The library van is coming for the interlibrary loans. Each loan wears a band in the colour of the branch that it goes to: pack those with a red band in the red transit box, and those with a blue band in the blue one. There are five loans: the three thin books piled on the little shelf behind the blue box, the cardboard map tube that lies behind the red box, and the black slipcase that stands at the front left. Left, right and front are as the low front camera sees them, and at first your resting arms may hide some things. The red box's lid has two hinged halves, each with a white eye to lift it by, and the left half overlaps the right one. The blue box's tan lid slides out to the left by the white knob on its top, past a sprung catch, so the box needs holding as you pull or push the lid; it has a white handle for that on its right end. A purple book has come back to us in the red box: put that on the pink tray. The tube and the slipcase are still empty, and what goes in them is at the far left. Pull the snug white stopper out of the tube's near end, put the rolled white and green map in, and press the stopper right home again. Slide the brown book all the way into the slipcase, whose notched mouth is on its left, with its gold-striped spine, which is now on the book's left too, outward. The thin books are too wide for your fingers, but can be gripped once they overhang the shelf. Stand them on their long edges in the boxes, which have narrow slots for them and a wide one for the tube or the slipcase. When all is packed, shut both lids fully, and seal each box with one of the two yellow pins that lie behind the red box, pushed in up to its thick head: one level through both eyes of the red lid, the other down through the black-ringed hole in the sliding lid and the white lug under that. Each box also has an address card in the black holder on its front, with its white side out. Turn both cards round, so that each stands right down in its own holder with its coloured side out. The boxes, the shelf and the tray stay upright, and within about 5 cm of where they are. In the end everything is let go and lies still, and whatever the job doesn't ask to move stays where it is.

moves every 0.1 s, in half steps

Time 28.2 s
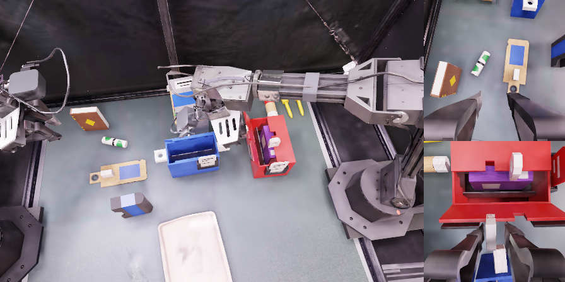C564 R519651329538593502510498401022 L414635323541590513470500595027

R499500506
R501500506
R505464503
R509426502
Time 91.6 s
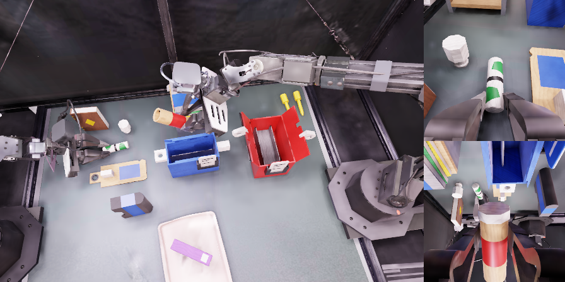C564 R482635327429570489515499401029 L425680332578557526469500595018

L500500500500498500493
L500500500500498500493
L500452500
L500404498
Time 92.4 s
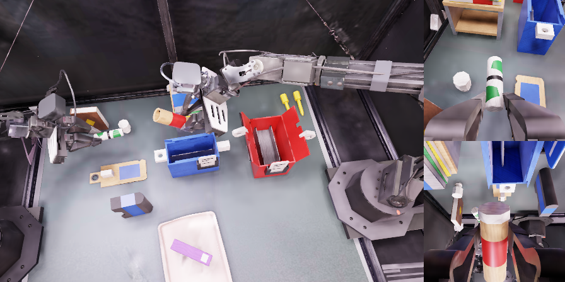C564 R482635327429570489515499401029 L429655330571567521468504595018

L556368485502518542490
L556368487503520544490
L555366487502518542490
L550368486500516543490
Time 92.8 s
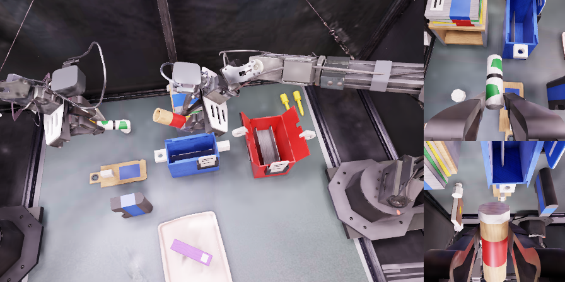C564 R482635327429570489515499401029 L438636327556582513476501597019

L551370488498514541490
L552372486496514542490
L558380486496512540490
L562390486495512538490
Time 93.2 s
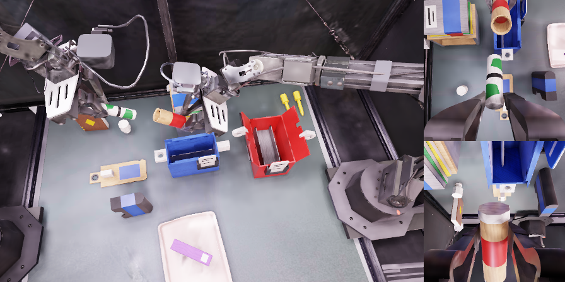C564 R482635327429570489515499401029 L447615325533594505484500599019

L551434490498508523490
L536474495502502510490
L525496501
L519496504
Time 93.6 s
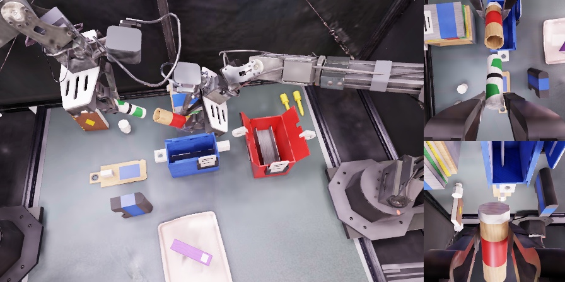C564 R482635327429570489515499401029 L454610324521598502487501599019

L518494500
L518496500
L520496500
L520494498
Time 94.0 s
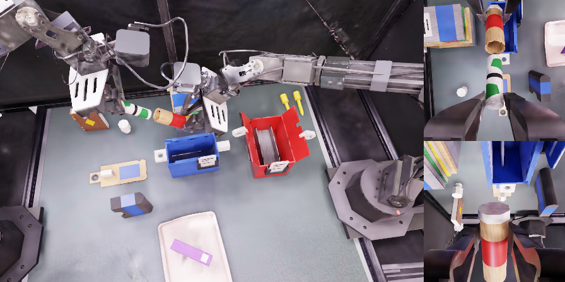C564 R482635327429570489515499401029 L456612324521598502487501599019

L516490497
L510486498
L508484498
L508482498
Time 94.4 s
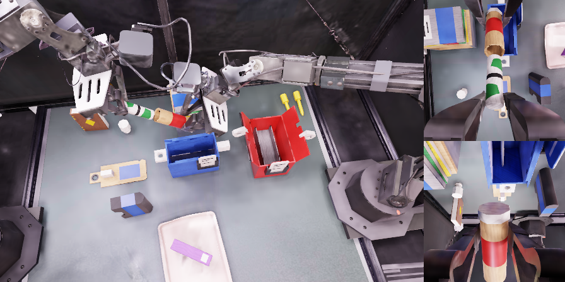C564 R482635327429570489515499401029 L458612324522598503487500599019

L504486499
L502492500
L500494500
L500494498
L500496498
L500496498
L498496500
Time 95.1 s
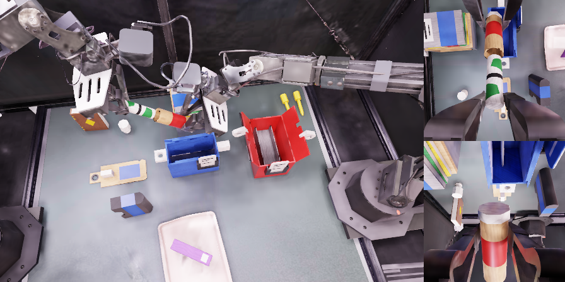C564 R482635327429570489515499401029 L458611324522597503487500599019

hold
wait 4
L502506502498500498490
L505510503499500496490
L505512503
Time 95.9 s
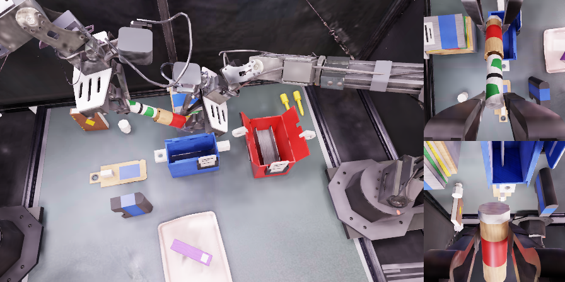C564 R482635327429570489515499401029 L459611324525597504486499599019

L500512502
L496510501
L496510501
L496510501
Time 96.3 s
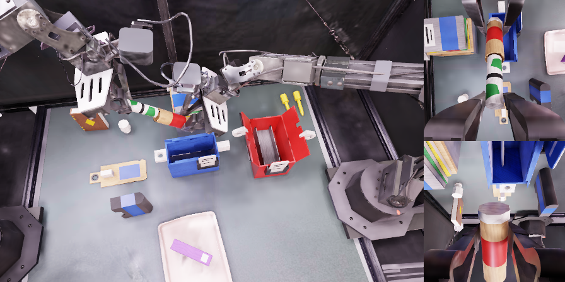C564 R482635327429570489515499401029 L460611324525597504486499599019

L494510499
L496506499
L498504500
hold
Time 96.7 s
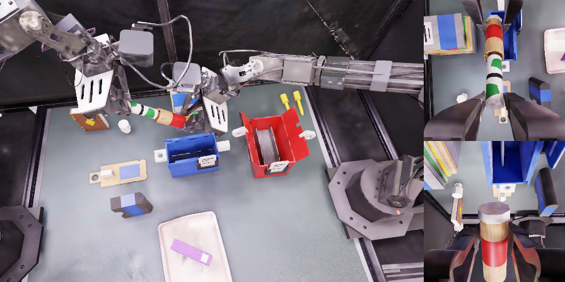C564 R482635327429570489515499401029 L459612324525597504487500599019

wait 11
L502506502499500496490
L505512505
L513516506
L519518504
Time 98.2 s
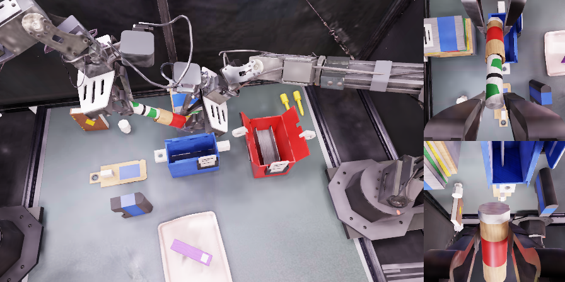C564 R482635327429570489515499401029 L460613325526596503486500599019

L523526504
L527530505
R497498496 L529528500
R497498496 L520520500
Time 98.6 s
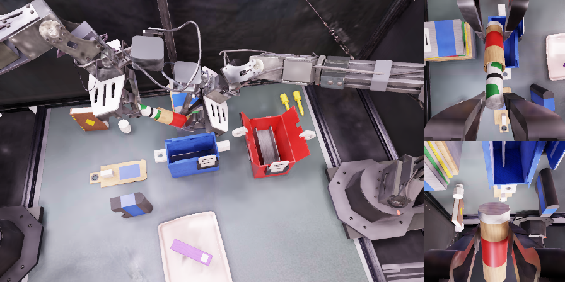C564 R482635327429570489514499401029 L463617326527596503487500599019

R499498496 L516518501
L517516503
L517516505
L519516502
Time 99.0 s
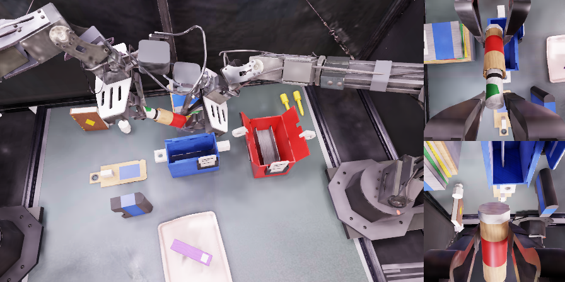C564 R482635327429570489515499401029 L465619326527596503487501599019

L517516505
L513510504
L509506504
L505504505
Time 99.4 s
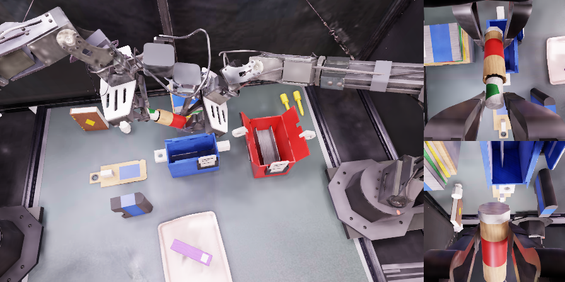C564 R482635326429570489515499401029 L467620325526596503487501599019

L505502505
L507502503
L505502505
L505502503
hold
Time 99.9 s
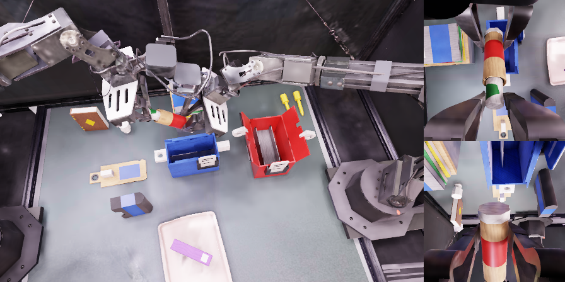C564 R482635326429570489515499401029 L467621325526596502487501599019

hold
hold
L500500502500500498523
L500498502500500498523
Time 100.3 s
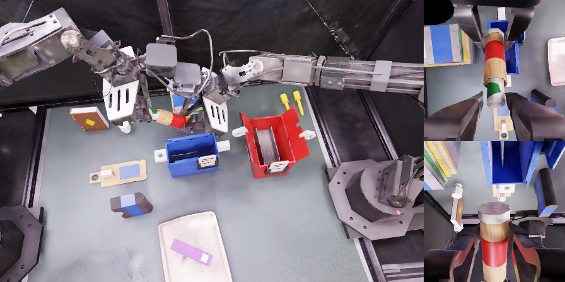C564 R482635326429570489515499401029 L467621326526596503487501599031

L500500500500500498516
hold
hold
hold
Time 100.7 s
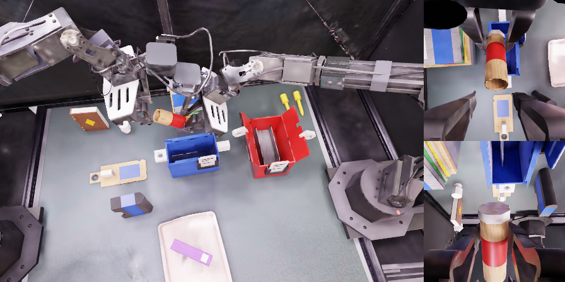C564 R482635326429570489515499401029 L468620326527596503486501599040

hold
L463478497
L430452496500498502500
L423478511499490506500
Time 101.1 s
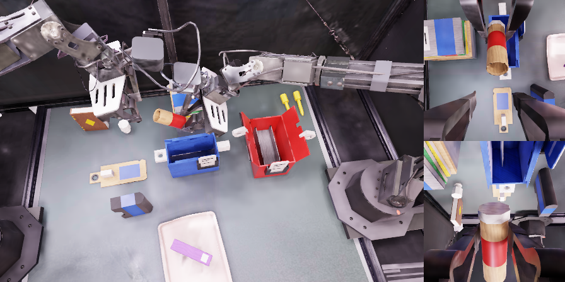C564 R482635326429570489515499401029 L461617326526596503485501599040

L435520523498486509500
L451548528496484511500
L457556531496482511500
L460560533496482511500
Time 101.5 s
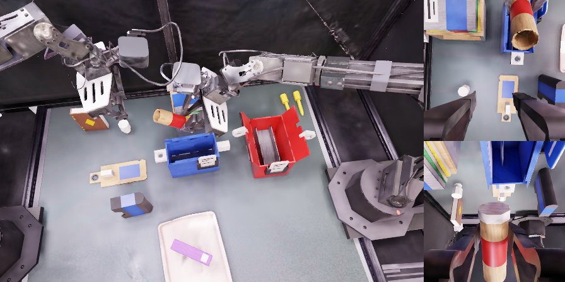C564 R482635326429570489515499401029 L452624331521598503475502597040

L463564532496482511500
L466570533496482513500
L466574535494482513500
L466574533494482513500
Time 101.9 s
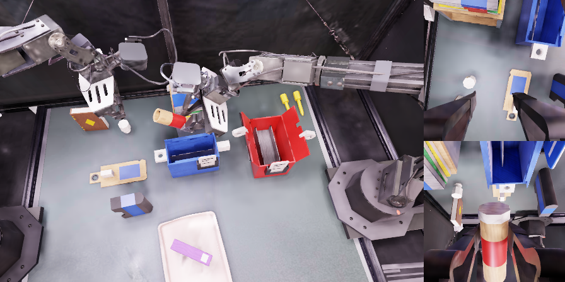C564 R482635326429570489515499401029 L446634337514599503465502594040

L464574534494482513500
L462574534494482513500
L466572533496482513500
L467574531496484513500
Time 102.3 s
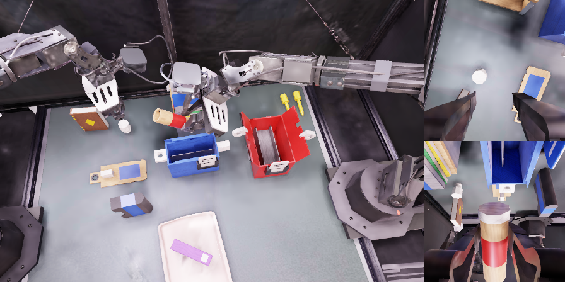C564 R482635326429570489515499401029 L440646344507600502454501589040

L469576529494484513500
L470572524496486511500
L479552516497490507500
L487546507497496505500
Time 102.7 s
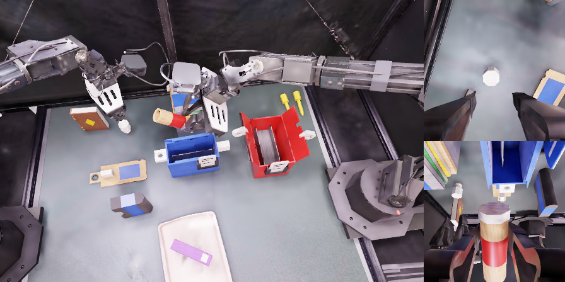C564 R482635326429570489515499401029 L436655348503600501448501585040

L492546502
L494544499
L494540499499498504500
L496534499
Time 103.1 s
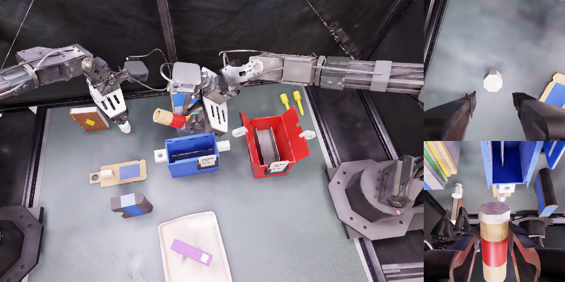C564 R482635326429570489515499401029 L436662349502600501447500585040

L496528499
L496524499
L495526497
L495526497
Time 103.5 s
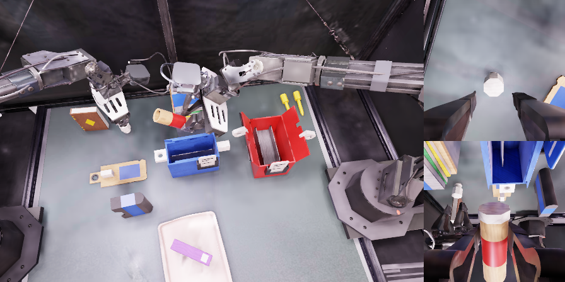C564 R482635326429570489515499401029 L436665349502600501447500585040

L495522497
L495516497
L495510497
L495508497
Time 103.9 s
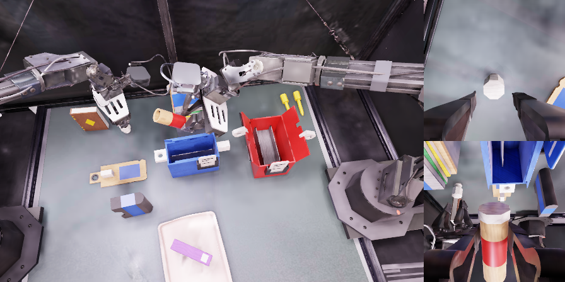C564 R482635326429570489515499401029 L436667349502600501447500585040

L495508497
L495508497
L498506498
L498504498
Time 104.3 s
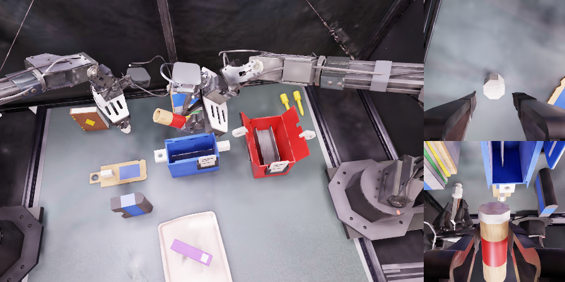C564 R482635326429570489515499401029 L435667349501600500447500585040

hold
hold
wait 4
L500512500
L500524502
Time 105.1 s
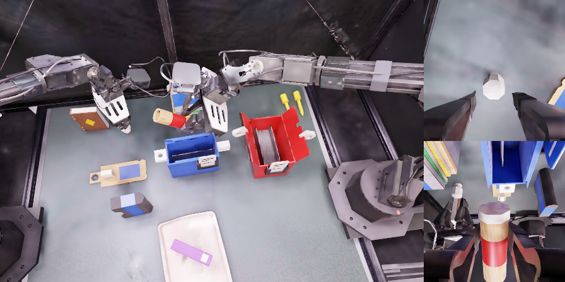C564 R482635326429570489515499401029 L435668348501600500447500585040

L498530502
L500520500
L498518500
L498516500
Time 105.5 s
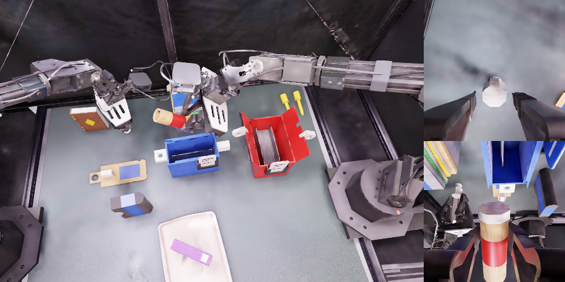C564 R482635326429570489515499401029 L435672349501600500446500584040

L500518502
L498518502
L498518500
L498516500
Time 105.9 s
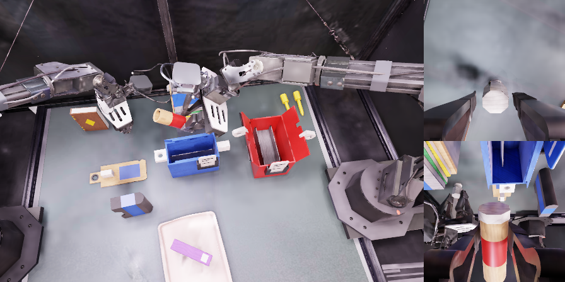C564 R482635326429570489515499401029 L435675349501600500446500584040

L500510500
L500506500
hold
hold
hold
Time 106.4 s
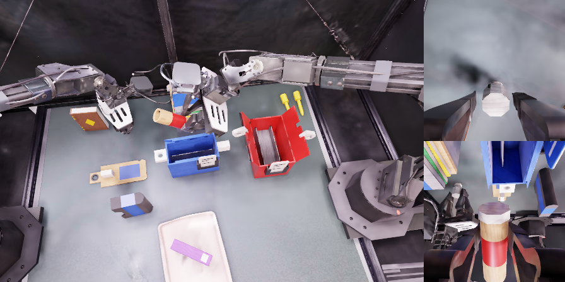C564 R482635326429570489515499401029 L435676349501600500446500584040

L500500500498500500478
L500500498498500500478
L500500500500500500487
L502498502500500500491
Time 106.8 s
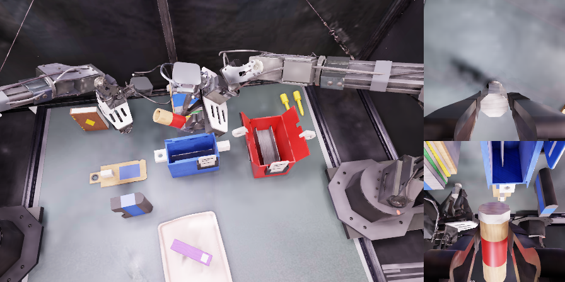C564 R482635326429570489515499401029 L435677349501600500446500584028

L500498502500500500491
L502498502500500500491
L502450502
L500404502
L513370495506504487490
L524356489511508475490
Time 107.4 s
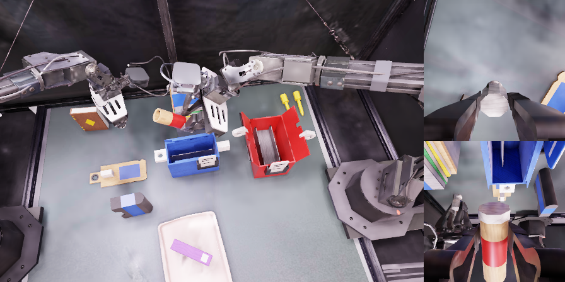C564 R482635326429570489515499401029 L434666347500600498447502585028

L534372475516514466490
L538386468519518462490
L541402459517518460490
L542408453517520460490
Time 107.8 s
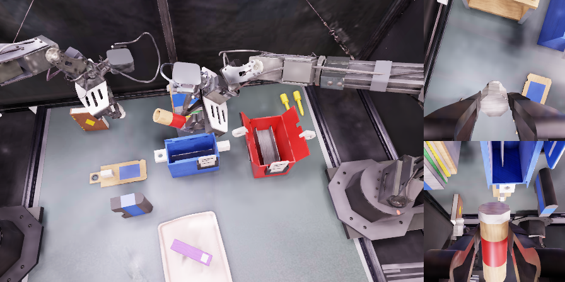C564 R482635326429570489515499401029 L440644343525597507457504590028

L541410451515520460490
L541410451514518458490
L541412451514518458490
L541410451514518458490
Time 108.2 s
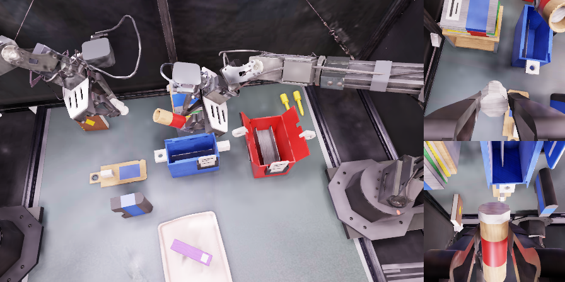C564 R482635326429570489515499401029 L446631336545588511468505595028

L541412451515520460490
L541412451515520460490
L549422451513518461490
L554430455511518461490
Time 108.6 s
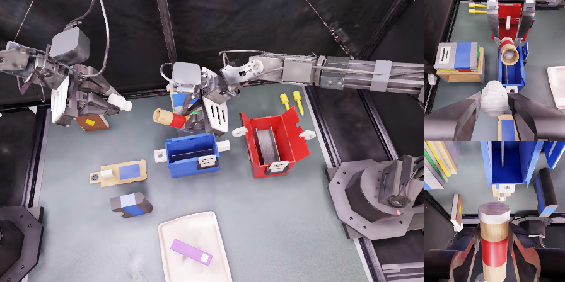C564 R482635326429570489515499401029 L454614328568572512482501598028

L549466468507512474490
L538494484502504487490
L529512492
L524518495
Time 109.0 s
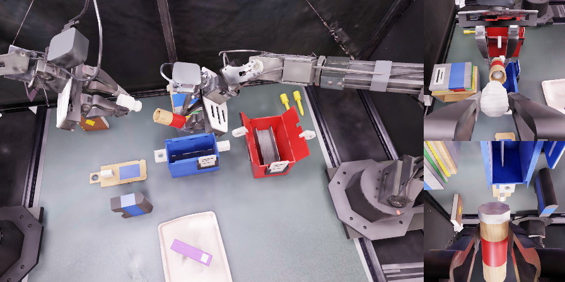C564 R482635326429570489515499401029 L459611326574566512485499599028

L520520496
L520520496
L520518498498502498490
L520518496
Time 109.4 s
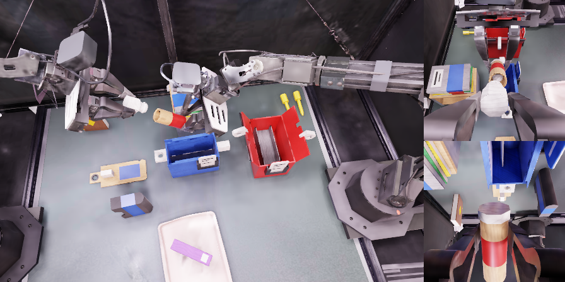C564 R482635326429570489515499401029 L462613326575565512485499599028

L515516495
L511512494
L507510495
L507510495
L507508495
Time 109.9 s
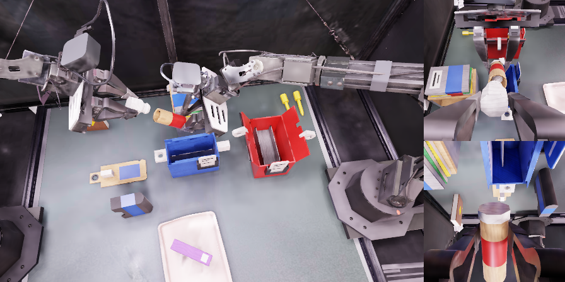C564 R482635326429570489515499401029 L463614326575565512485499599028

L507508495
L505506497
L504504497
hold
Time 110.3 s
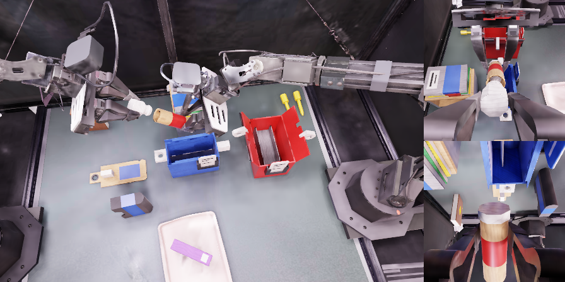C564 R482635326429570489515499401029 L463615325575565511486500599028

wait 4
L504504501
L508510500
L508510500
L508510498
